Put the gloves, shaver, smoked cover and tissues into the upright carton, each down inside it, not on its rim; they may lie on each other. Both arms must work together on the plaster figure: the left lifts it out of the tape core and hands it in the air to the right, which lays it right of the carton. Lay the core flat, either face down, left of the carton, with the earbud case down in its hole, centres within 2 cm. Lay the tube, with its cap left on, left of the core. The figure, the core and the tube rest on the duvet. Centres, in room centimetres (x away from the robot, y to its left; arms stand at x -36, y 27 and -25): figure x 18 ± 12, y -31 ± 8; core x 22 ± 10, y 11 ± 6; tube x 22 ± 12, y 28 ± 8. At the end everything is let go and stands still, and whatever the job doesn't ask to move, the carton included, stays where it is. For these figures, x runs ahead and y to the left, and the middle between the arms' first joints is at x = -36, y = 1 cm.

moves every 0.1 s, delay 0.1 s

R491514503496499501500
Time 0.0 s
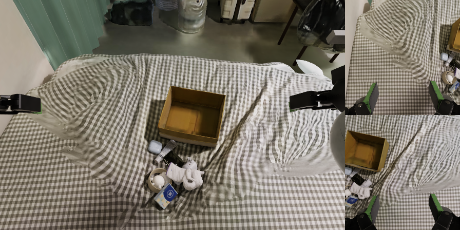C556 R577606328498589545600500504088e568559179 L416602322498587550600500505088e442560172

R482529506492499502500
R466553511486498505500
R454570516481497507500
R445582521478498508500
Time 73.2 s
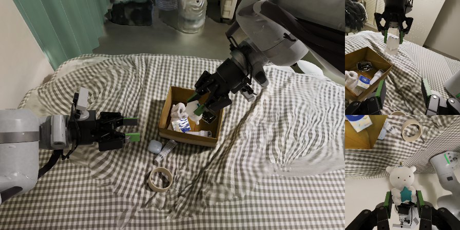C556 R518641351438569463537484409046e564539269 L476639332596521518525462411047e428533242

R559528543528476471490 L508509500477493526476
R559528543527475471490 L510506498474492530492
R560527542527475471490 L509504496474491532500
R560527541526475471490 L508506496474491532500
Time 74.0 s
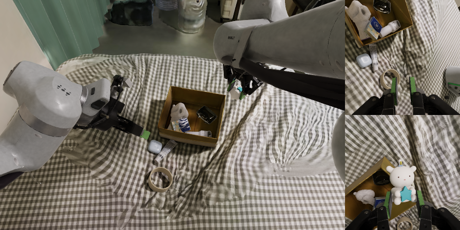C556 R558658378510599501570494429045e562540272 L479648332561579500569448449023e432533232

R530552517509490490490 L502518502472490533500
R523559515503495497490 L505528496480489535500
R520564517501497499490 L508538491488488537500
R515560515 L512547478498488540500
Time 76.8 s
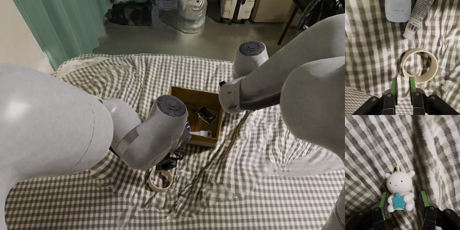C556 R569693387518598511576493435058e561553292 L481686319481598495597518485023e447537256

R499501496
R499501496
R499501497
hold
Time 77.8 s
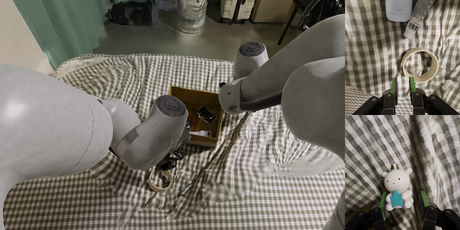C556 R569693386518598510576493436058e561552290 L480686319481598495597519485023e448537257

R495449494 L495538500497501505500
R495431488 L498541500496501503500
R501422475499493501500 L502539502497500501500
R508420463500486502500 L504536504
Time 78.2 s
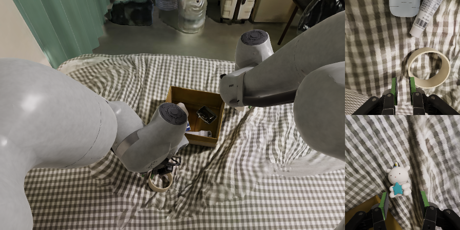C556 R568676386519598511577493436058e563546281 L476694317475597494596524484023e449539262

R517425449500479504500 L506527505
R523431439500475506500 L508519505
R525436436500473507500 L508513505
R524439437501473507500 L508510505
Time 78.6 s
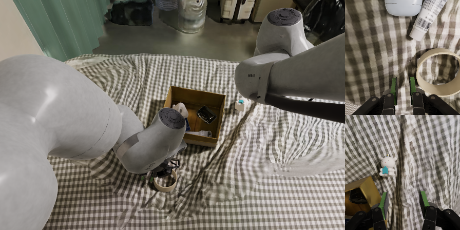C556 R576654372514598515590494456058e566536258 L476699317475597493596524484023e450541267

R517449447501477506500 L507508504500501499477
R511459458501481506500 L505507502500501500477
R501476475501488506500 L505492502500500500479
R496489489501493505500 L506477502500500500495
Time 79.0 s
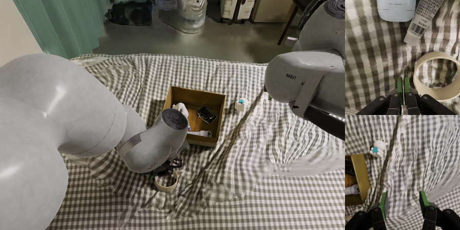C556 R584640358509598518597495475058e568533237 L478701318476597493596523484000e451542268

R493498498500497505500 L505456501
R492501503499498505500 L504438498
R493501505500499505500 L501429495
R493500506500499505500 L498427493
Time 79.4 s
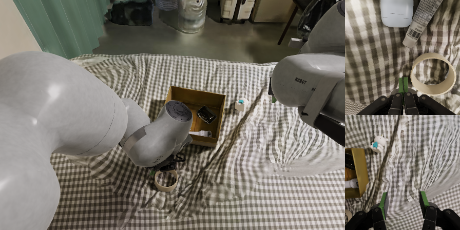C556 R583640356508598519597497478058e569534232 L481688321475597493596524485000e449539261

R494500506500500504500 L496446490
R496499506 L495466488
R498499506 L496484486
R499499505 L496494485497501499500
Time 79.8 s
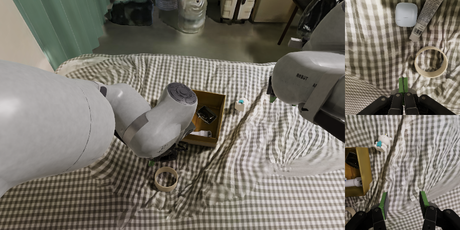C556 R582639357505598519598500478058e569533233 L481678322474597496596525485000e447536253

R500500504 L497496485496501499500
R501501503 L497495487497501498500
L497494490
L497493494
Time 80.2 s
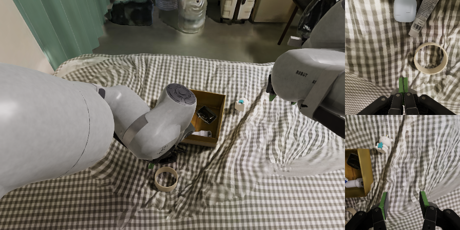C556 R582640358505598519597500478058e569533234 L481679320475597493596523484000e447535251

L496494497
L497496499
R500499498 L498498500
R500499498
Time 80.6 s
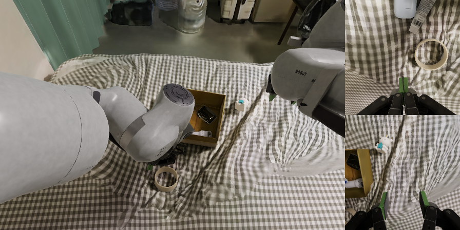C556 R582640358505598519597500478058e569533234 L480677318476597494596523484000e446535249

R500499498 L501502501
R500499498 L501502501
R500499498 L501502501
R500499498 L501502501
L501502501
L501502501
L501502501
L501502501
L506516504497499495523
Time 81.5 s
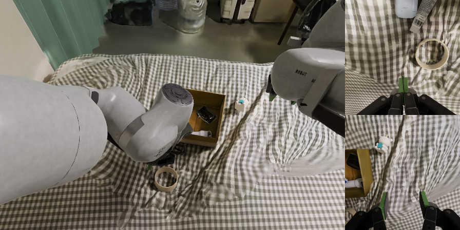C556 R582640358505598519597500478058e569533234 L479677318476597494596523484000e446535249

L510529506495498489523
L513540509494498485521
L512546511494497484508
L507536509496498489500
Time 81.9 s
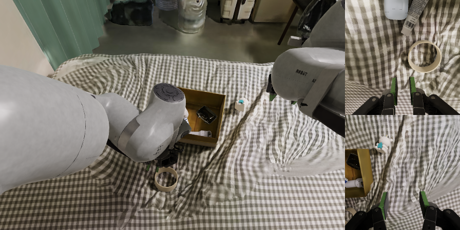C556 R582639358505598519597500478058e569533234 L483684319489599488598510485023e447536254

L504523506497499495500
L504510505
L505502506
L504499506
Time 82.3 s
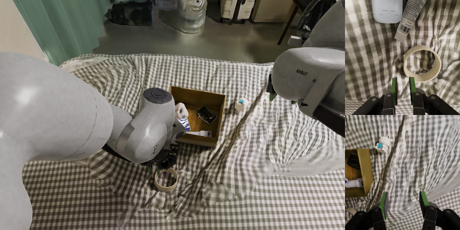C556 R582639358505598519597500478058e569533234 L483690320493599485599505486023e448538261

L503499504
L502500502
hold
hold
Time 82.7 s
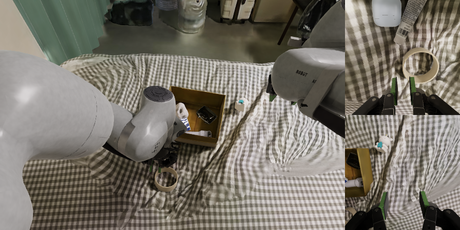C556 R582640357505598518597500478058e569533234 L484689321493599486599505486023e448539261

hold
hold
hold
hold
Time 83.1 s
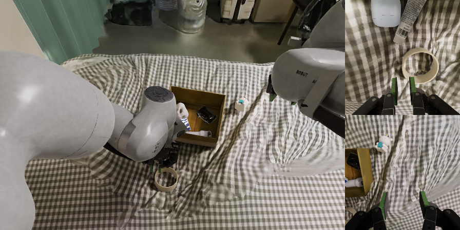C556 R582639357505598519597500478058e569533234 L484690321493599486599505485023e448539262

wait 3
L499512498500499499500
L497524496
L497531495
L497534495
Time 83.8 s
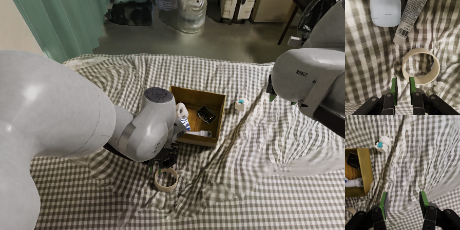C556 R582639357505598519597500478058e569533234 L484693320494599485599504486023e449540265

L497530495
L497525497
L497520498503501500500
L497518499503501501500
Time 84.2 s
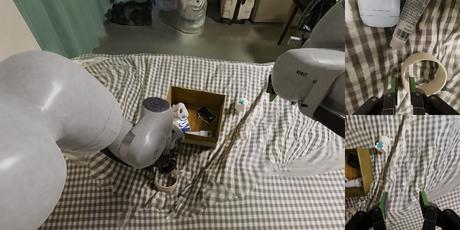C556 R582639357505598519597500478058e569533234 L483702319495598483599503487023e450544271

L497512499503501501500
L498507499503501501500
L499503500503500501500
L499501501503500501500
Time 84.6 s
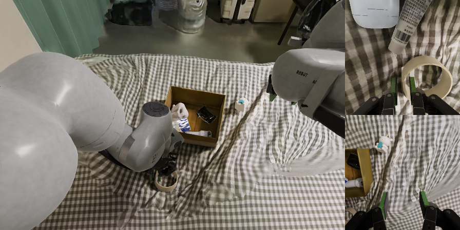C556 R582639357505598519597500478058e569533234 L483705318495598483599503486023e451545273

L499500501503500501477
L498500501503500501477
L498500500503500501479
L498501499502499501495
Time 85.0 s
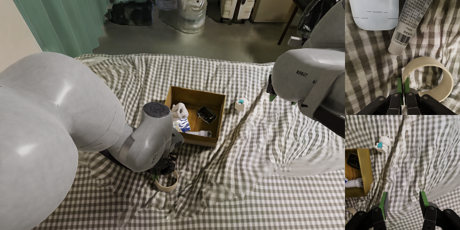C556 R582639357505598519597500478058e569533234 L483705319494599485599503486003e451545274

L498500498
L498500497
L499500497
L499500497
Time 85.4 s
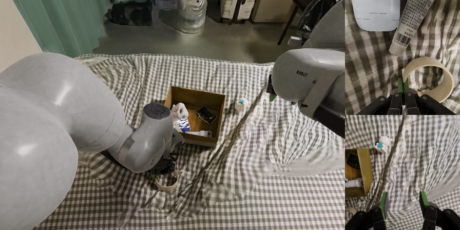C556 R582639357505598519597500478058e569533234 L483705319494599486599504486003e451545273

L499500497
L499500497
L499500497
L499487499
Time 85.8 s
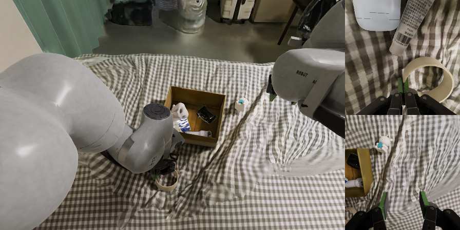C556 R582639357505598519597500478058e569533234 L483705319494599487599504487003e451544272

L500475501
L501455501
L502438503
L504429503
L504428502
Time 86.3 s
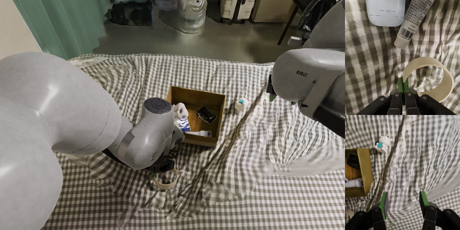C556 R582639357505598519597500478058e569533234 L482694320492599486599507488003e449540265

L503447500500502497498
L503467498499502497498
L503484497499502496498
L504493498498502496498
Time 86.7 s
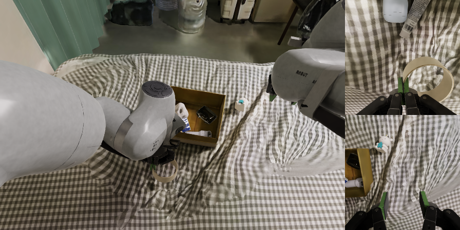C556 R582639357505598519597500478058e569533234 L482682320491599488599507488003e446536254

L506495499498502496498
L507494502498502496498
L505493503499502497498
L503493504
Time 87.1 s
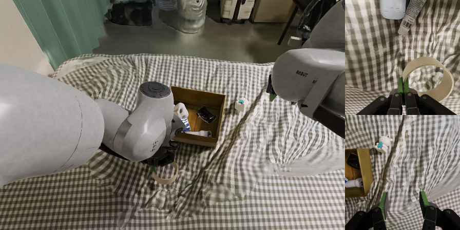C556 R582639357505598519597500478058e569533234 L483683319494599486599505487003e446536253

L502494504
L501496502
hold
hold
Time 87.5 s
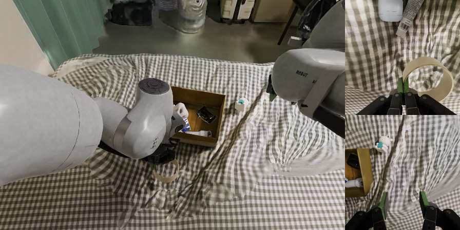C556 R582639357505598519597500478058e569533234 L483681320494599487599504486003e446535253

hold
hold
L494489510501500502498
L490478521503500504498
L482462538505501506498
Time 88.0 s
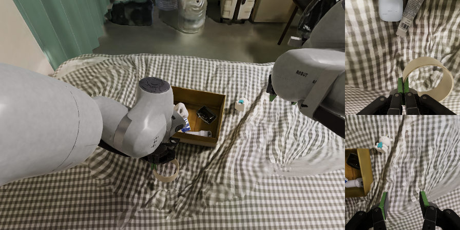C556 R582639357505598519597500478058e569533234 L483679321494599486599504487003e445535252

L474450552508501509498
L469453566509501510498
L468461575509501511498
L471479582508500510498
